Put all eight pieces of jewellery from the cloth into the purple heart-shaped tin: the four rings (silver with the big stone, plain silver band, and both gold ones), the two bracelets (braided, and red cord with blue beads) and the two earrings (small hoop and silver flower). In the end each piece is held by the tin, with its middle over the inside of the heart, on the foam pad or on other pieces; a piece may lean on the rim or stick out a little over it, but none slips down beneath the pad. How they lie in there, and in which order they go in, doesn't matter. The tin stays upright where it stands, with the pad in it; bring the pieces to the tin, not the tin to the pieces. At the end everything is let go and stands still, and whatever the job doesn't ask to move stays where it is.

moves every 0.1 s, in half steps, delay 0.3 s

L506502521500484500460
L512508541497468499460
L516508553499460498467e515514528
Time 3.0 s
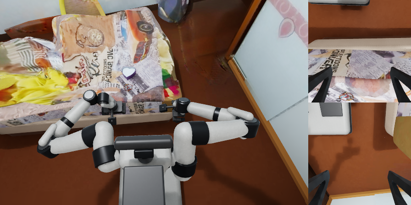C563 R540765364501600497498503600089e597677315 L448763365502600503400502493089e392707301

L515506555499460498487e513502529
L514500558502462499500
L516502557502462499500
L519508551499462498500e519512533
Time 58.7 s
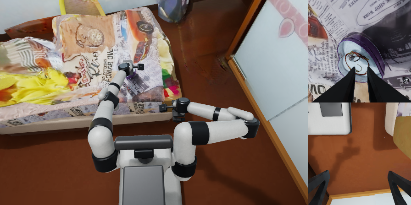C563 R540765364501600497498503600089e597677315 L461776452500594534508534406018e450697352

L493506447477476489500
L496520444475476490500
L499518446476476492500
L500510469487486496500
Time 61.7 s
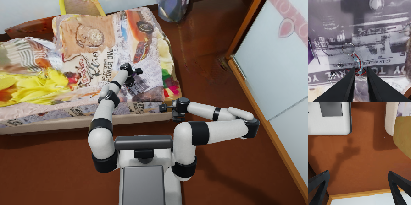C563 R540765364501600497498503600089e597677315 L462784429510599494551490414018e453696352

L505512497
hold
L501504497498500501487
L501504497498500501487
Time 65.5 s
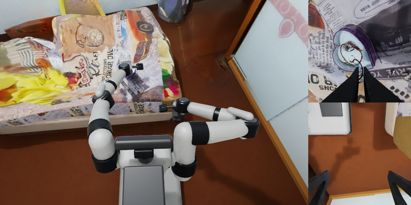C563 R540765364501600497498503600089e597677315 L458774453496591541510541410007e447695351

L503522510
L512522505
L514524502
L512520501
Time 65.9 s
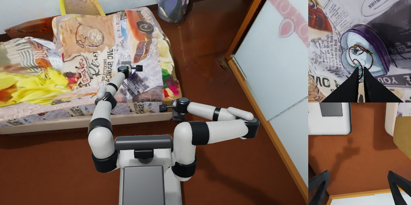C563 R540765364501600497498503600089e597677315 L457777457496588548504548412007e449699351

L508520498
L511518499
L512514501
L517512503
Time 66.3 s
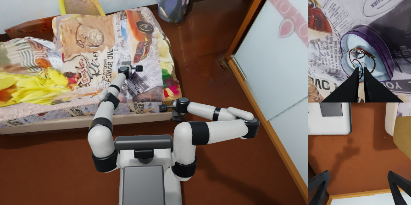C563 R540765364501600497498503600089e597677315 L457781458496588548504548412007e451702352

L514510502
L513508500499502498509
L513504498499502498509
L513500500499502498507
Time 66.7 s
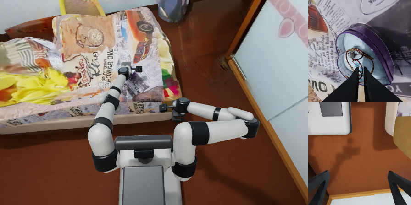C563 R540765364501600497498503600089e597677315 L456782458496588548504548412007e451705351

L512500501
L509500500
L509500500
hold
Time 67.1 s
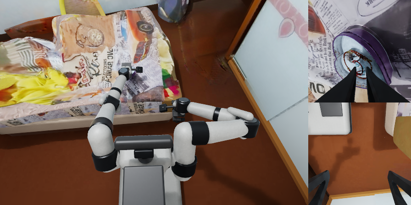C563 R540765364501600497498503600089e597677315 L457783458496588547504547412015e452706351

hold
hold
hold
hold
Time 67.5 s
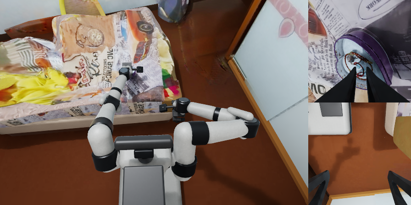C563 R540765364501600497498503600089e597677315 L458783458497588547504547412015e452706351

L501490502
L500480504
L497466508
L492456511
L494460483488498499516
L495464455476498497516
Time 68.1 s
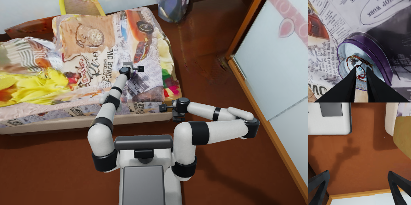C563 R540765364501600497498503600089e597677315 L461780459499588547503547412015e452703352

L496474444470498495509e465456493
L495482446470498495500e451484492
L490500463480498497500
L491520464479498498500
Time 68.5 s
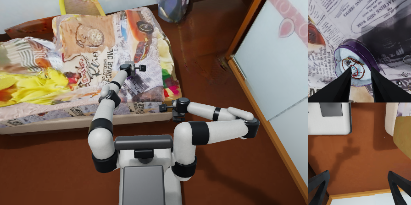C563 R540765364501600497498503600089e597677315 L465774451503594533503533406030e452694352

L501524462476498497500
L508524462478498496500
L509516478487500497500
L507516487489500497500
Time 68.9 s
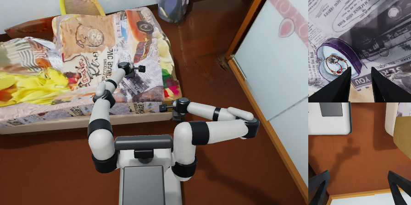C563 R540765364501600497498503600089e597677315 L464777443505598517505517402030e448693351

L501520488487500497500
L503524485487500497500
L508522485489500497500
L505518488492500497500
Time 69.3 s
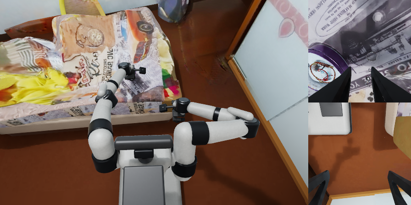C563 R540765364501600497498503600089e597677315 L465779440508599508505508400030e451694352

L499516489493500499500
L500514491493500499500
L501512493493500499500
L508510494
